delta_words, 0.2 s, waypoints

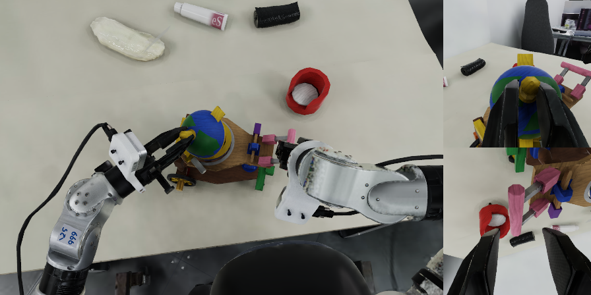R 118 489 191, -5 86 51, -96 -18 21, 36. L -58 465 207, 78 -3 63, 63 1 -78, 14. Camera 686, 0 93 37, 100 0 0

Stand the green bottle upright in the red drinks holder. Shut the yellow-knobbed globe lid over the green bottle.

R down 1 tipaway 0 close 1 L right 5 down 3 away 8 tipnear 7 ccw 1 tipleft 7 close 14
